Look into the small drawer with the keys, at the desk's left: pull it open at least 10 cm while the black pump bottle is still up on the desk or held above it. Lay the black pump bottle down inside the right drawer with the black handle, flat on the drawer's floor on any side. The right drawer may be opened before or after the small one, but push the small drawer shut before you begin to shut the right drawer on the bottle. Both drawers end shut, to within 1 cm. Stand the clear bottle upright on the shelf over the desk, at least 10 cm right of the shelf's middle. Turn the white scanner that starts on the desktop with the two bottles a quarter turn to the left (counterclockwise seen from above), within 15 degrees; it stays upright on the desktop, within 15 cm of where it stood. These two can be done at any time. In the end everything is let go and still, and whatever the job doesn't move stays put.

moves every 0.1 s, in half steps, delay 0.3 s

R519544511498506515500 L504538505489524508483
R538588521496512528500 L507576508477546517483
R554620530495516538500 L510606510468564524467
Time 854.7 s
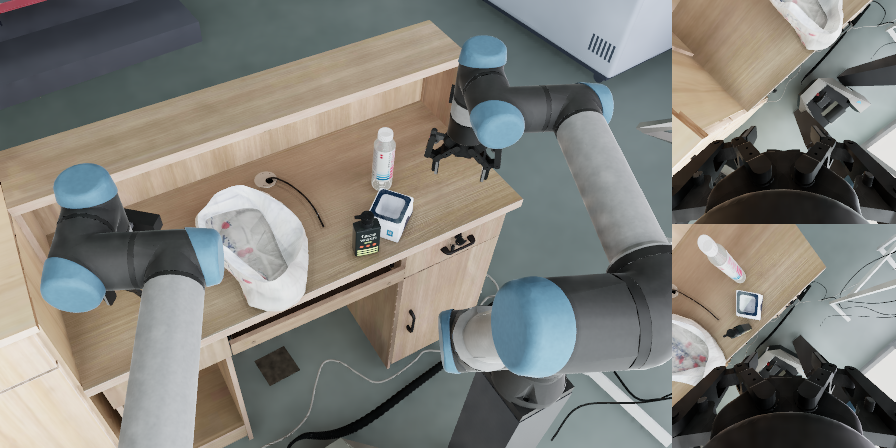C550 R564722470501600502597499476085 L417723393500600499598500478085

R551622531495516538500 L510606510468564524482
R552622529494516540500 L510606510468564521469
R552622529494516540500 L509606509467562523484
R553622528494516540500 L509608509467562523486
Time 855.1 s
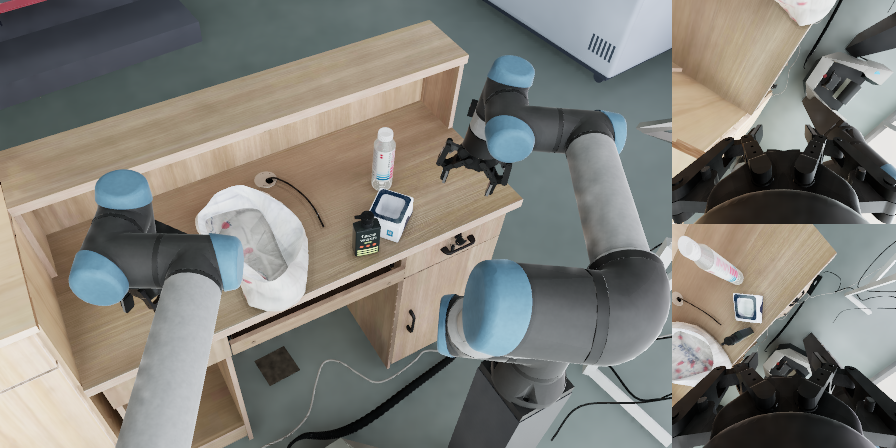C550 R572740475482598501593518468085 L418738395485598486585505447052

R551624528494516540500 L509608509467564523500
R551624528494516540500 L510608510467564523500
R551624528494516540500 L509606508467564523500
R552622527494516540500 L509604509468564524500
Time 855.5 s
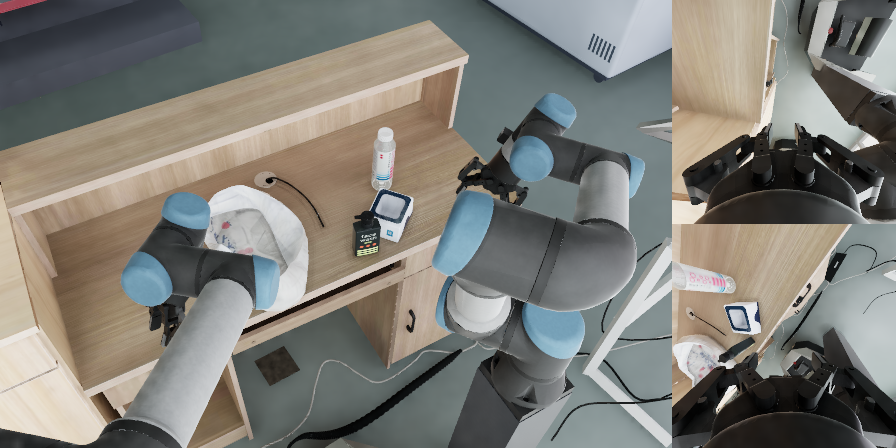C550 R582761481458591501582538458085 L420757397464590477557501418036

R550622526494516540500 L509606509467564523500
R550620526494516540500 L509606509468564524500
R549620527494516540500 L509606509467564523500
R551620528494516540500 L507604508468564524500
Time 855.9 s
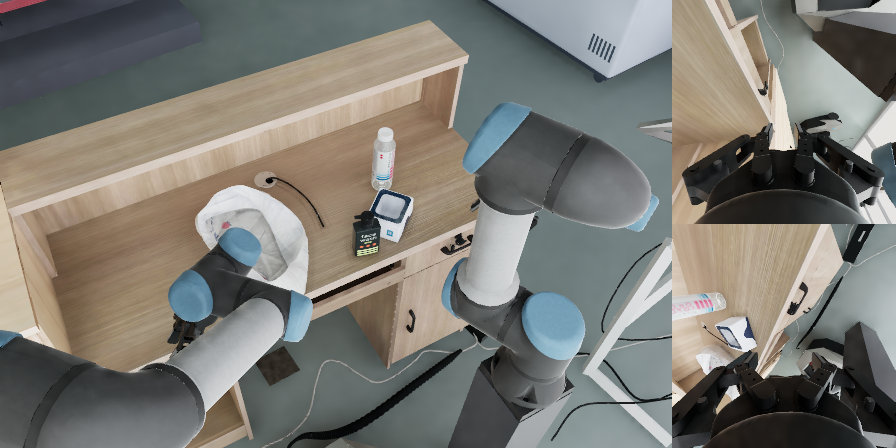C550 R592783487437577503565555449085 L422776400443579479520489403036

R550620530494516540500 L506606510467564523500
R527614529495514534500 L493606512472556521500
R508606530496510528500 L481608514474548518500
R483578522498506515500 L469584510484526512500
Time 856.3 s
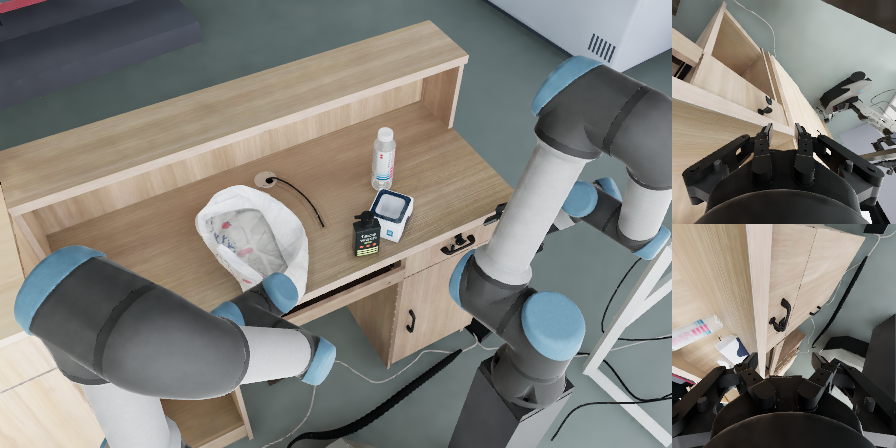C550 R601805493420560508544567441085 L424795403426567492483470406036

R472554517499502506500 L467558507493510505500
R476524507 L477524501
R487510499 L489510499
R496500495 L497500496
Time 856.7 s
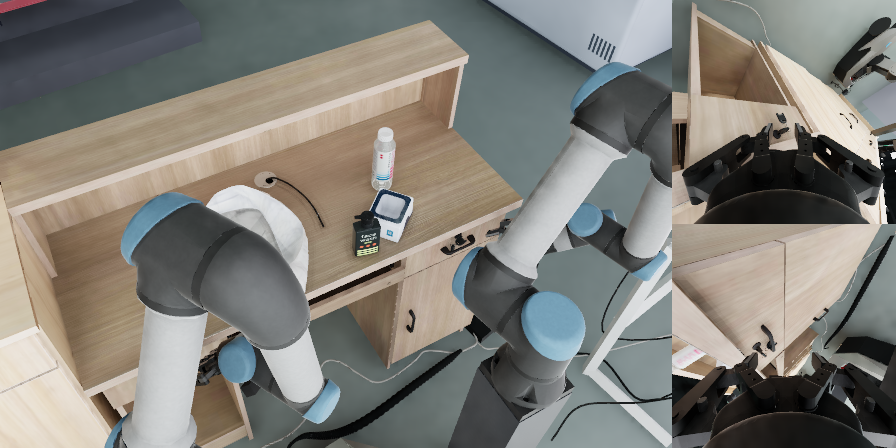C550 R601820498414550511533571438085 L420811406420560501468459415036

R496500495 L496500495
R497500498 L497500496
R497500498 L497500496
R497500498 L497500496
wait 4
R492512498 L494512499
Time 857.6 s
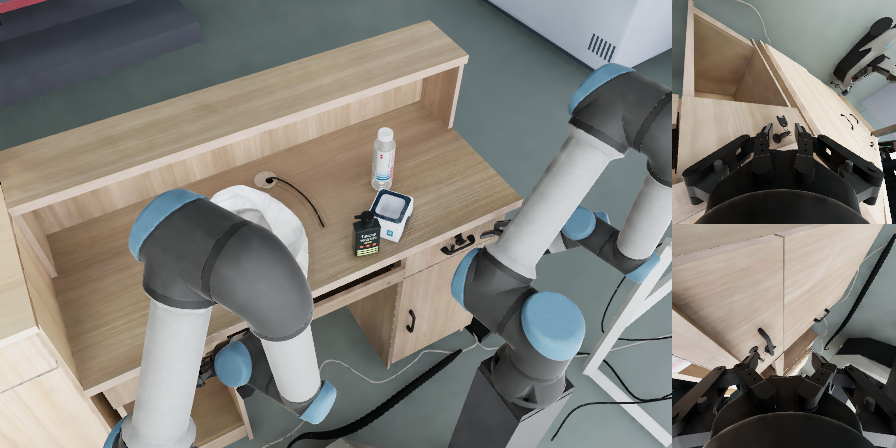C550 R599822498414550511533571438085 L418812406420560500468459415036

R488522498 L488524500
R479524500 L481528501
R476520502 L478522499
R468518505 L470522500
R463522505 L466526499
R466520504 L468524500
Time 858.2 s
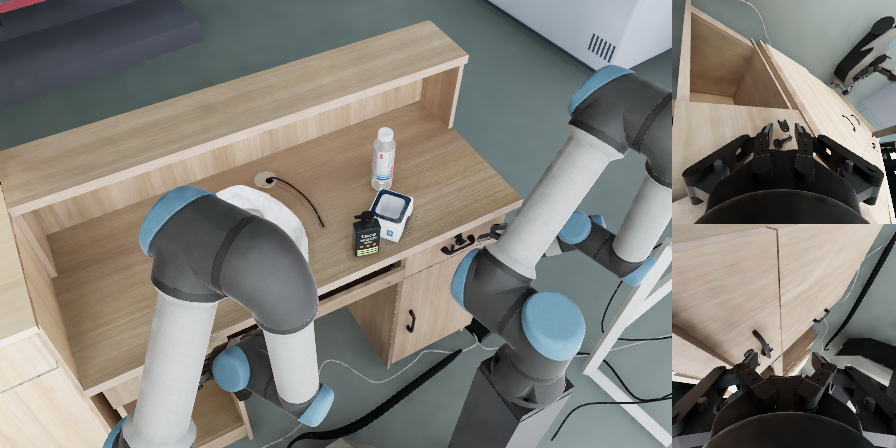C550 R596825498414550511533571438085 L416816406420560501468458415036

R471518502 L473520499
R480512503 L480514498
R485508503 L485512498
R493504501 L493506501
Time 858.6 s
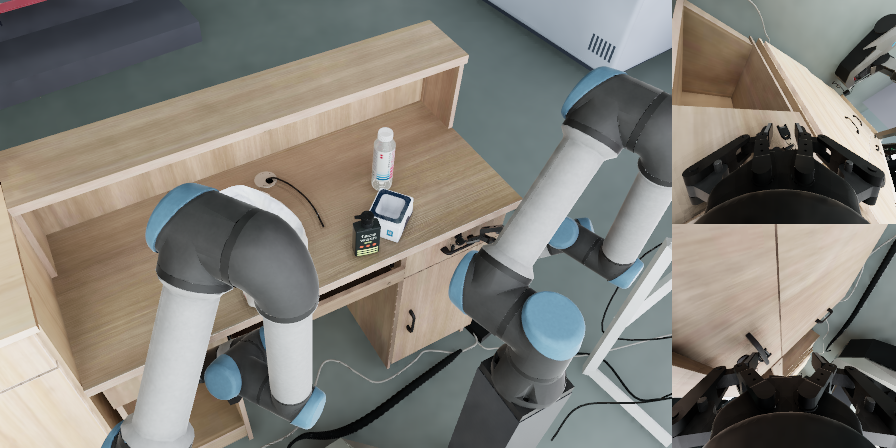C550 R590829499414550511533571438085 L410820406420560501468459415036

L496502500
R502502497 L499500497
R503500495 L499500493
R506500490 L504500489
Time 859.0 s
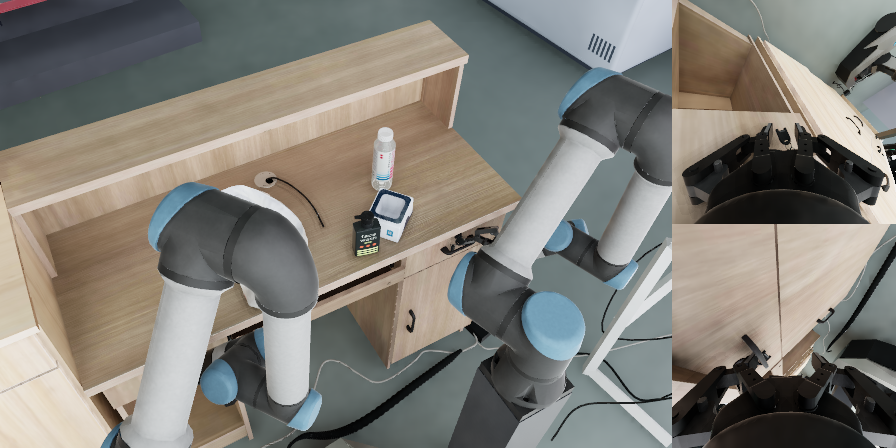C550 R589830499414550511533571438085 L409822405420560500468458415036

R508500486 L508500486
R516500475 L513500480
R522500464 L515500474
R535500442 L523500458
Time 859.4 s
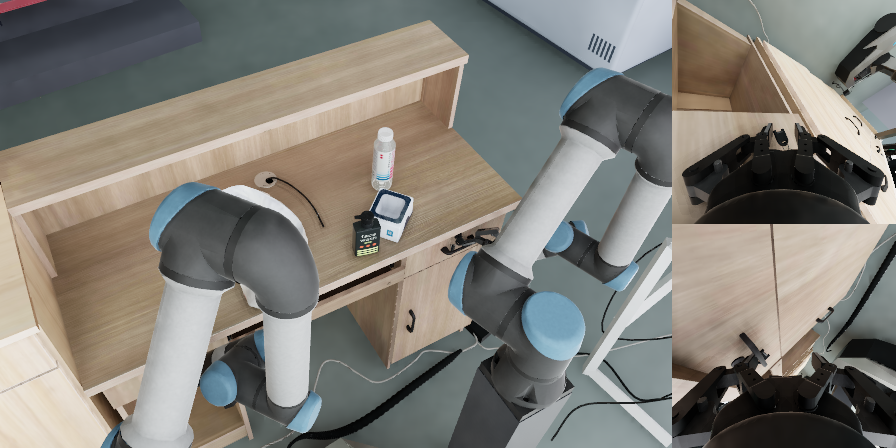C550 R589830497414550511533571437085 L409822404420560500468458415036

R541500427 L530498446
R552500407 L538498432
R557500399 L538498427
R561500392 L537500429
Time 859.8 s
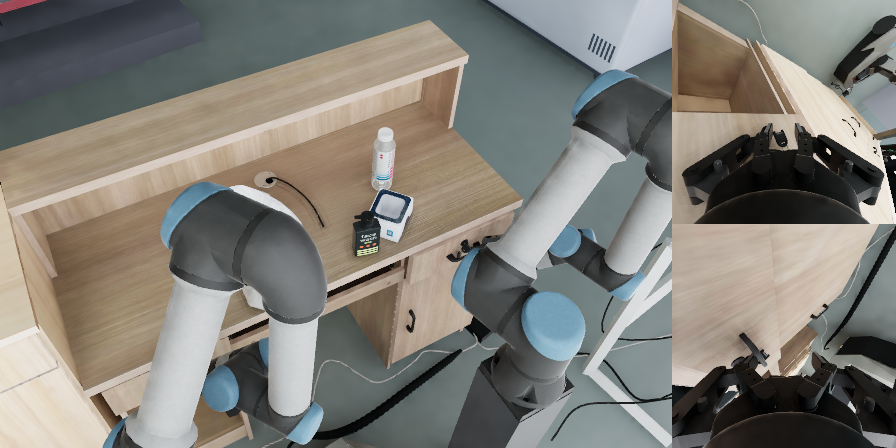C550 R594830488414549511533571437085 L413822397420560501468458415036

R561500392 L534500434
R557498399 L527500448
R555498405 L522498457
R548500419 L513500473
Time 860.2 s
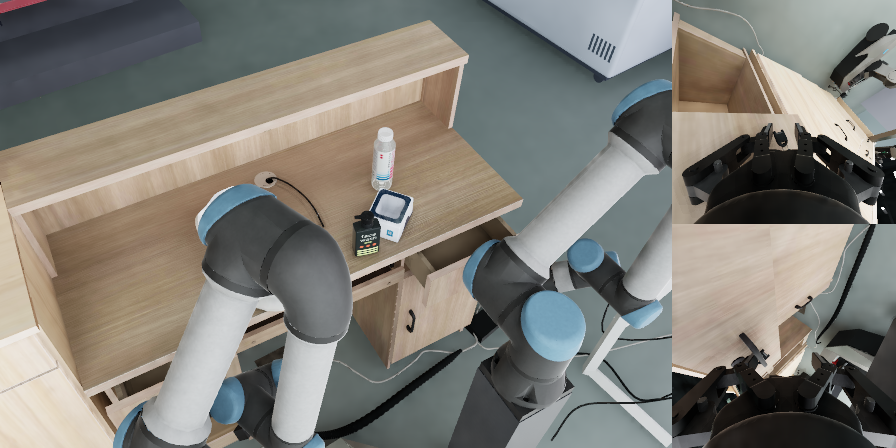C550 R604830469414549511533571437085 L419822385420560501468459415036

R542500429 L508500482
R531500449 L502500492
R525500459 L500498496
R516500475
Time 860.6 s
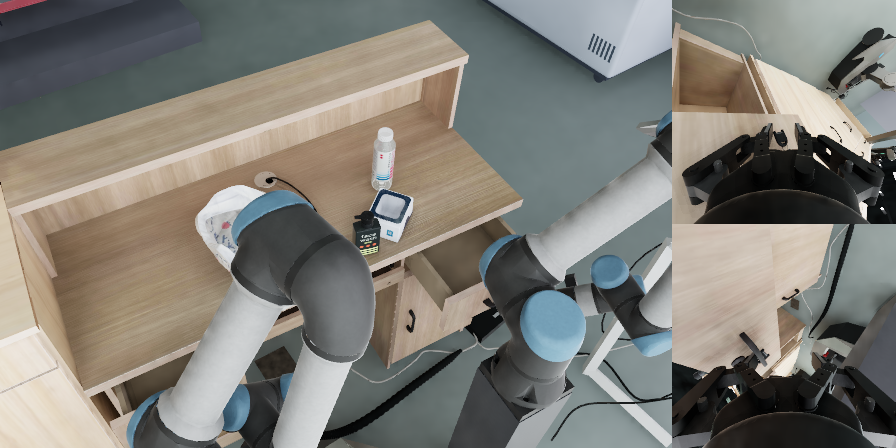C550 R612830454414549511533571437085 L423822379420560501468459415036

R512500484
R508500493
R506500497
R505500498
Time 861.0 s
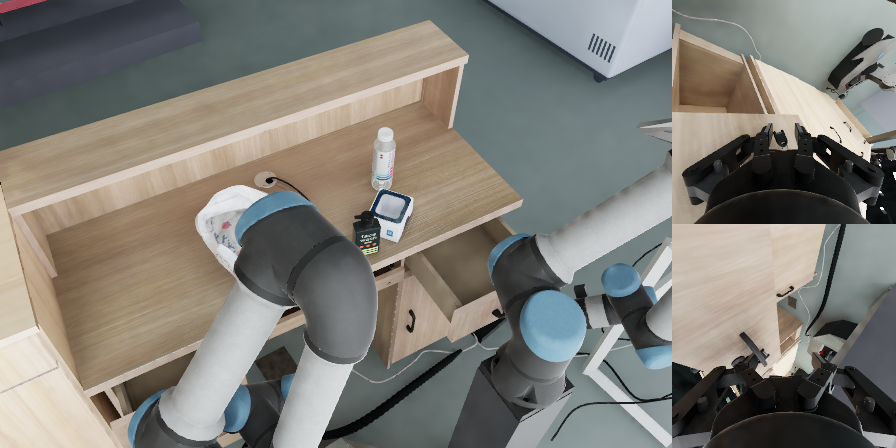C550 R615830448414549511533571438085 L423821379420560501468459415036

R505500498
R505500498
R503500499
hold
hold
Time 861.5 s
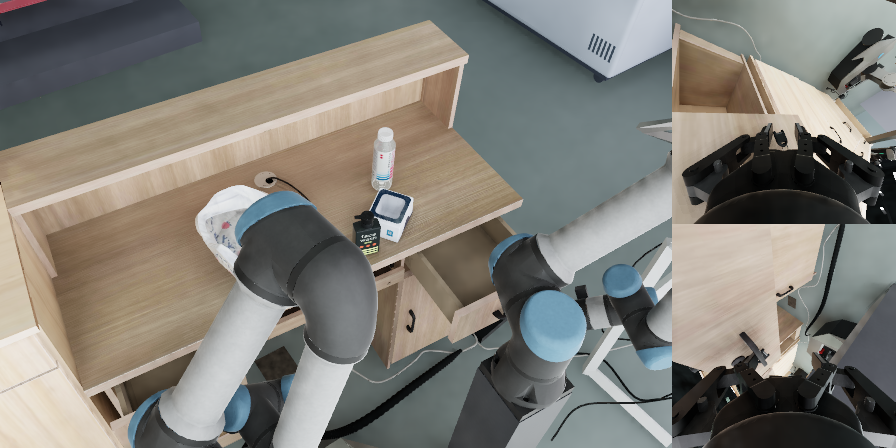C550 R615830448414550511533571438085 L423821379420560501468459415036

R515492502 L495500504
R527484501 L491500511
R554468498 L488500516
R568458492 L489500519
R543422506507498492500 L491500525
R501392519512496486500 L491500529
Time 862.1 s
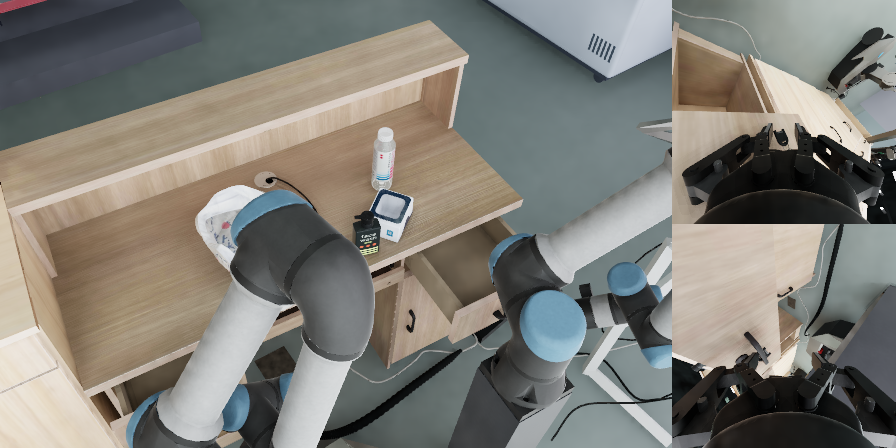C550 R619827448414550511533571438085 L421821380420560500468458415036

R461370533520494481500 L482500545
R450370536522492480500 L474500559
R437376547532488476500 L467500575
R432380556537484475500 L464500581
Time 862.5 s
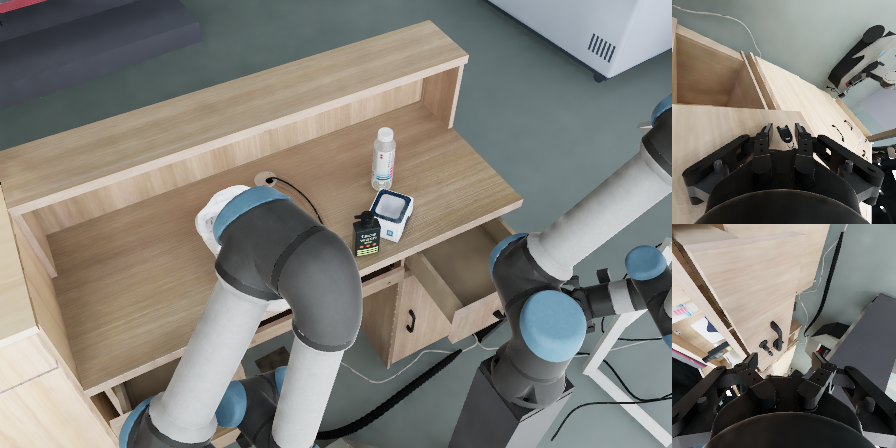C550 R623810450417555512539572443085 L419821385420560500468458415036

R422400571546480471500 L465500579
R414414580552476469500 L467498571
R403436592555478467500 L476498555
R396446595554480468500 L481500547
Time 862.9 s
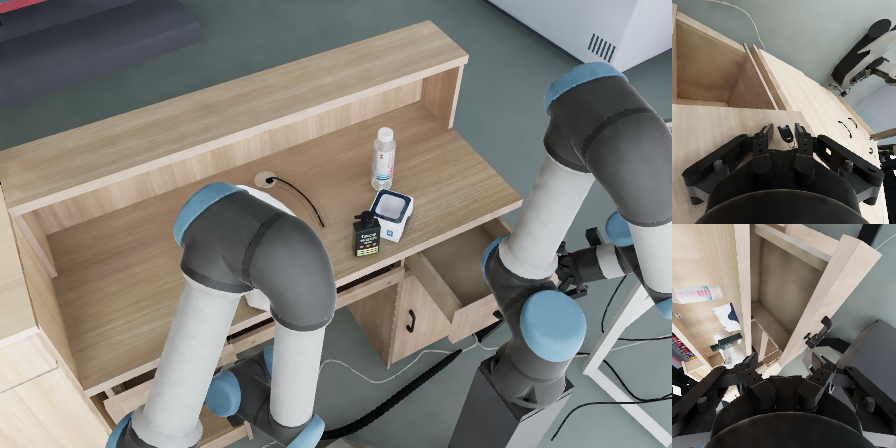C550 R611788460426564518556575464085 L412822398420560500468458415036

R393458598552484469500 L490500531
R391462597550486468500 L494500524
R389468596549488470500 L498500512
R396472591545488473500 L499500511
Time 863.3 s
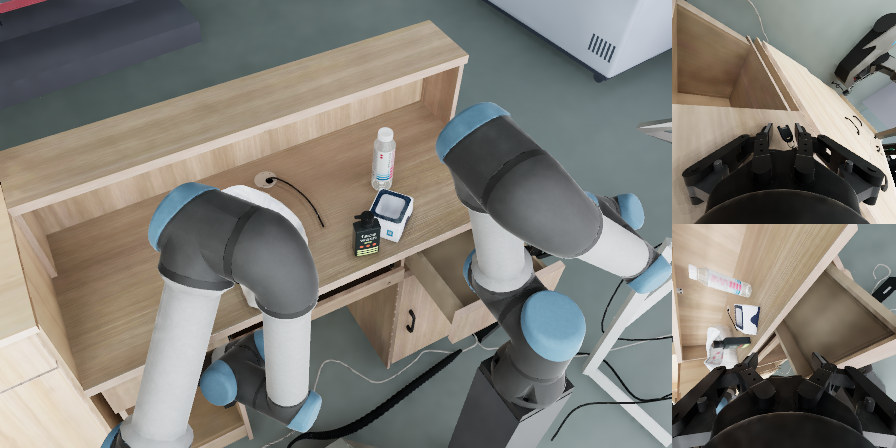C550 R594777477437570533574567498085 L408822406420560500468458415036

R428482558530490483500 L501500507
R436486553525492484500 L506498501
R452490537519496490500 L506498501
R430488555527494485500 L508496498
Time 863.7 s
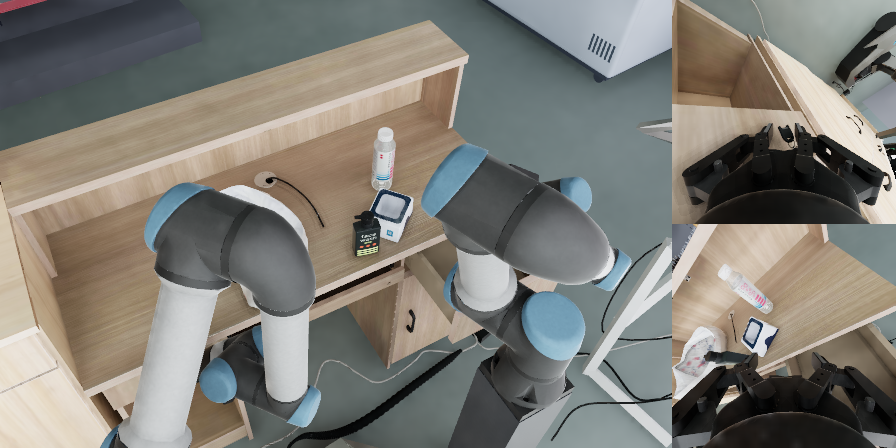C550 R576772494447569549584550521085 L407822407420560500468458415036

R451490539520496488500 L504498500
R423486560529492482500 L519488499
R411478576538490478500 L532478500
R386474597548486472500 L557462497
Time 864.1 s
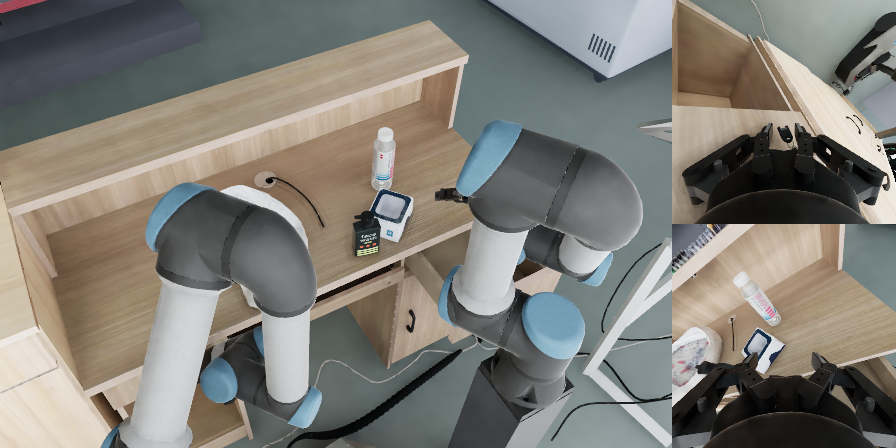C550 R566769502451566557587538530085 L408821406420560500468458415036

R388474598549488470500 L569452495
R409480580539490476500 L576450487500500500519
R429486561529492482500 L574452482500500500519
R465494531514496492500 L555468483503500499540
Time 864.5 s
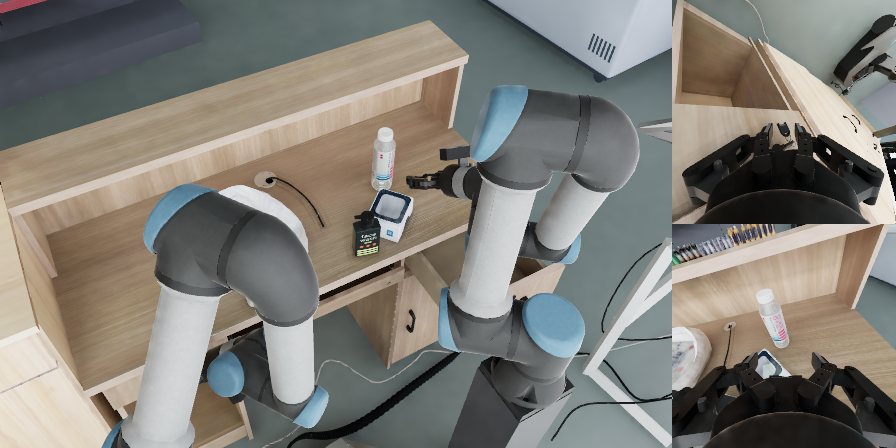C550 R549764518457556571589513543085 L416816405420560500468458415036

R482500513505498496500 L541478488503500499536
R498504499 L518492496501500498530
R498504499 L511494501501500498519
L503498504501500498507
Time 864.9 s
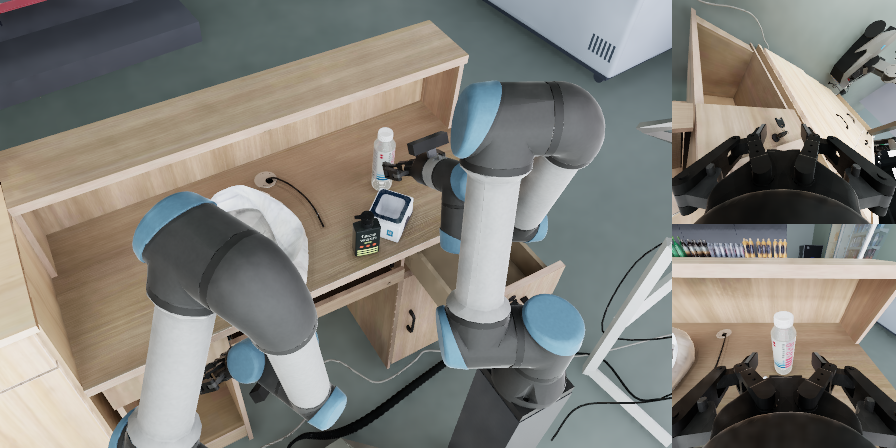C550 R541762526460550577588500547085 L426809401420560500468458415066

L503498502
hold
L503500502
hold
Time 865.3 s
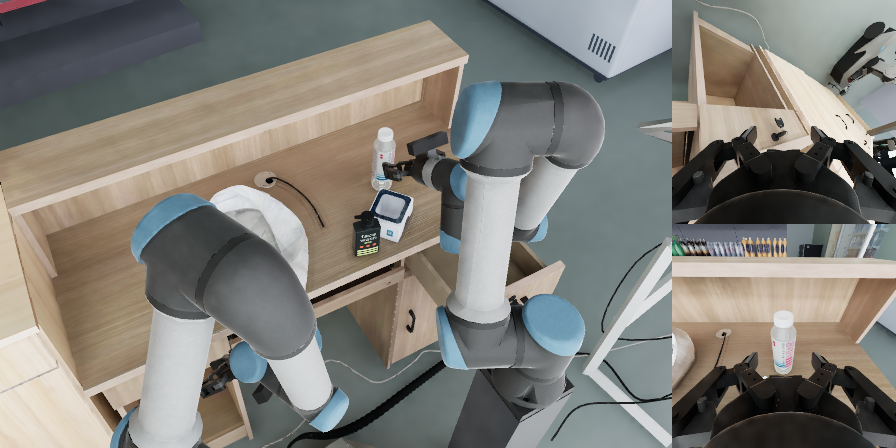C550 R541762526459550576588500547085 L427809401420560500468458415085

hold
R484518525
R470534550
R462546568
R464544565
R470536554
R476530544
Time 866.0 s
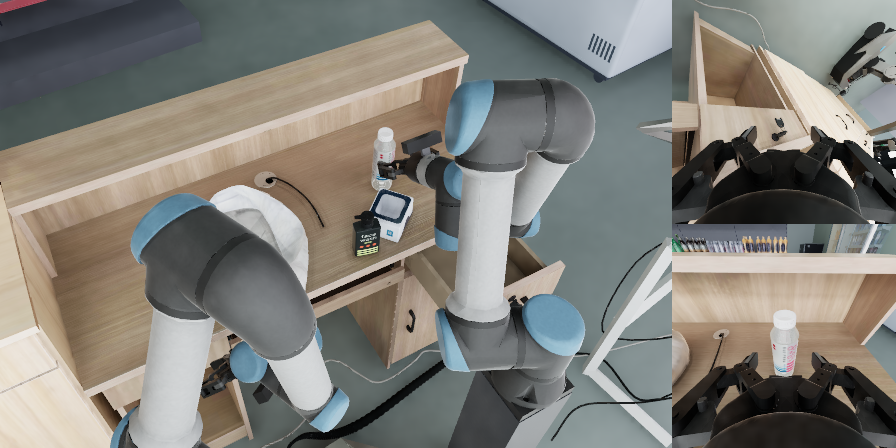C550 R536767533459550576588500547085 L428809401420560500468458415085

R488518525500500500460
R494510515500500500460
R498502503500500500460
R499502502500502500464
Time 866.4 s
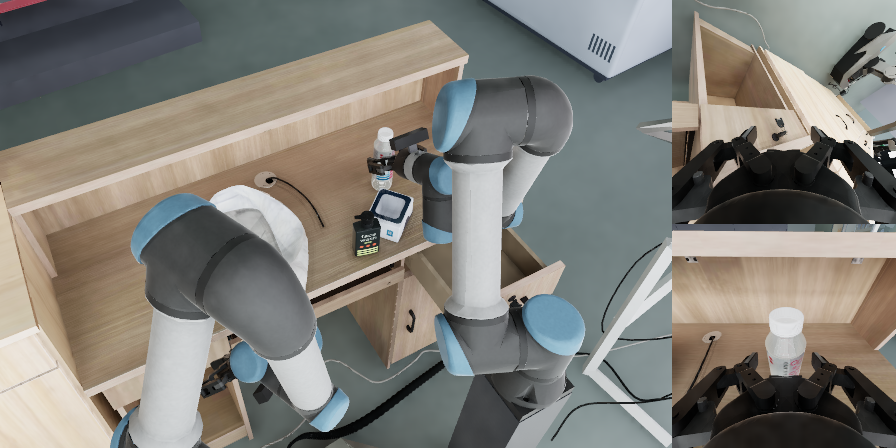C550 R532773541459550576588500547085 L428809401420560500468458415085

R501502498500502500479
R501502498500500500481
R500502500500500500481
R500502500500500500481
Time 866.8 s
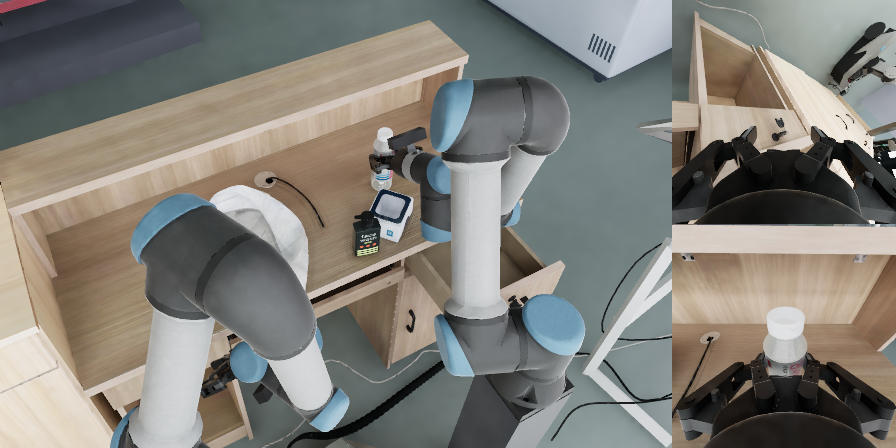C550 R531773542460550577588500547052 L428809401420560500468458415085

hold
hold
hold
R500460500
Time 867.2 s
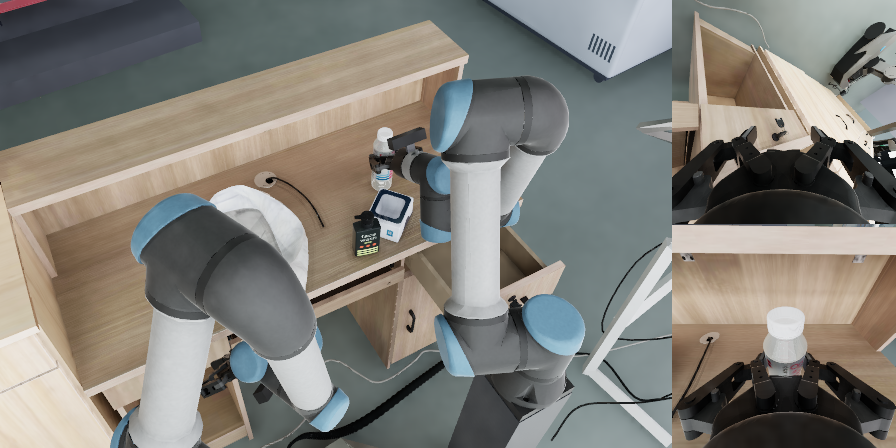C550 R531773542459550577588500547052 L428809401420560500468458415085

R500418500
R499374506
R498360508504500500490
R496350511
R494348510504500497490
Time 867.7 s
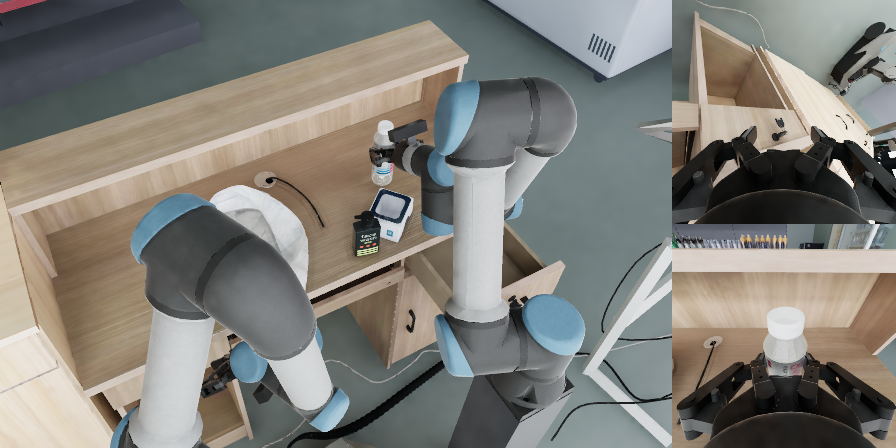C550 R531762542459551576588500547052 L428809401420560500468458415085

R493346512499500497490
R491346511497500498490
R489346515
R488346516497500501490
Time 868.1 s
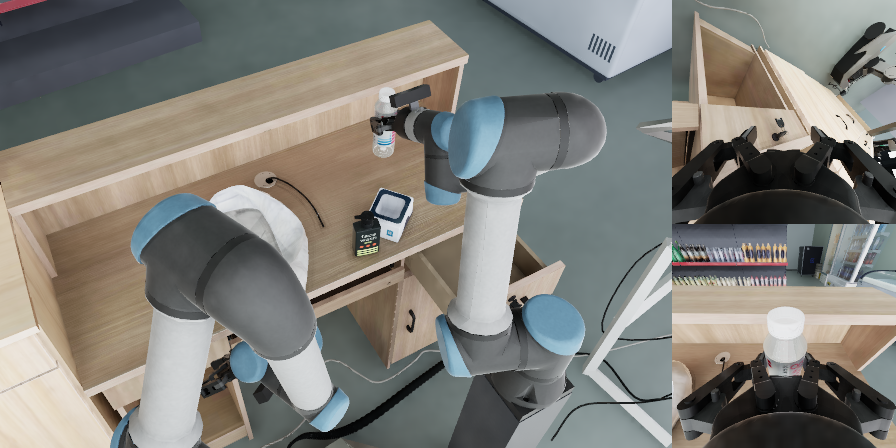C550 R530737544460551576588499547052 L428809401420560500468458415085

R480354537
R471362552
R455398580506500501490
R448430597510500503490
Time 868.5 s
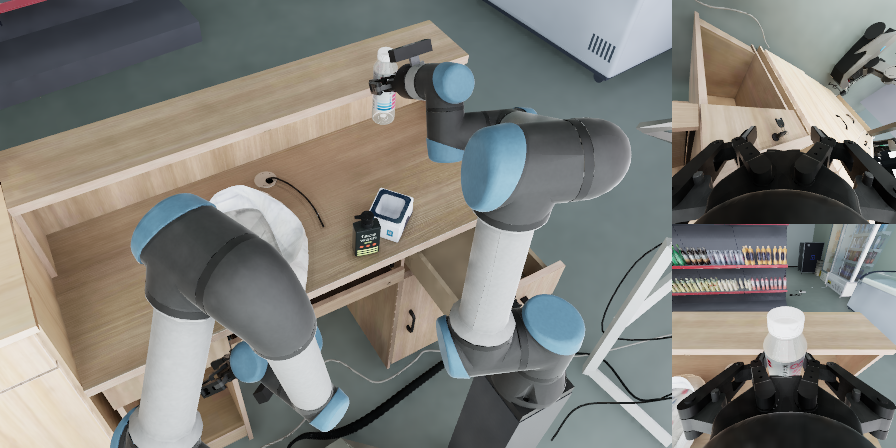C550 R528712547460554574588501547052 L428809401420560500468458415085

R445478602507500504490
R448498597
R459512573
R468508558
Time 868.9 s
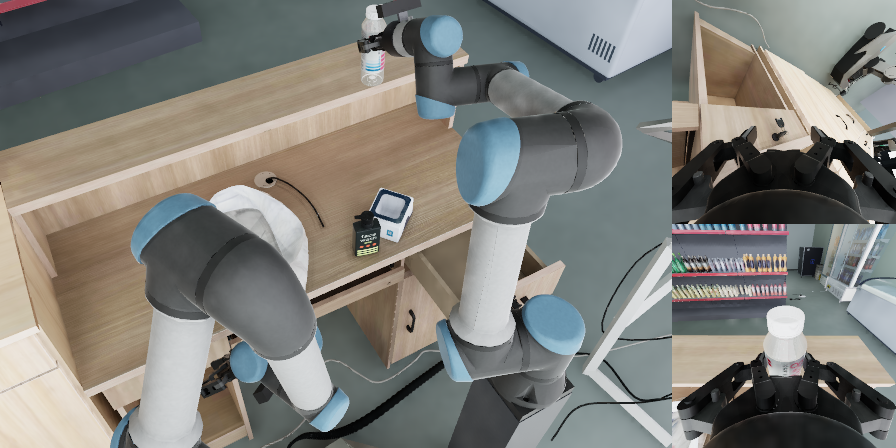C550 R520699564460551576588500547052 L428809401420560500468458415085

R483500527
R491492511
R498490499
R500490500
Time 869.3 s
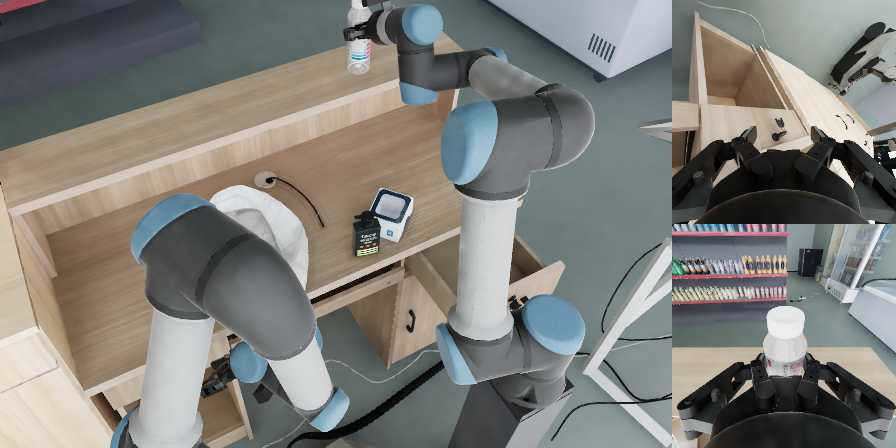C550 R514703575459551576588501547052 L428809401420560500468458415085

R500490500
R500492500
R501492498
R501494498
hold
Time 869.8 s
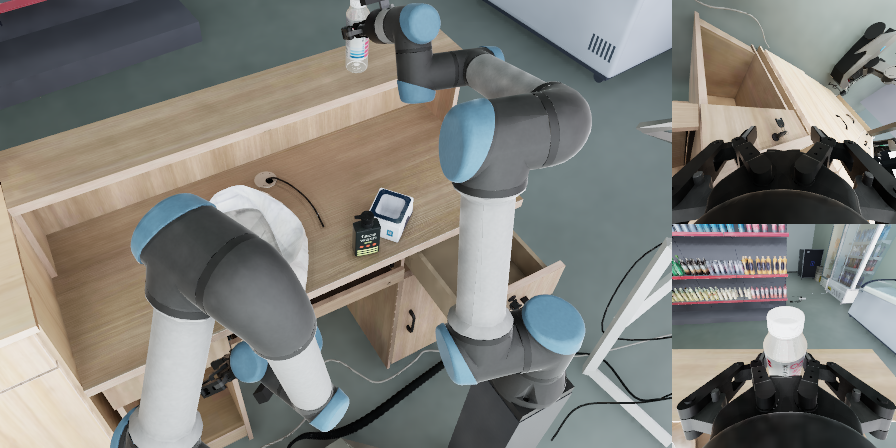C550 R514702575459551576588501547052 L428809401420560500468458415085

hold
hold
R500514500
R500526500
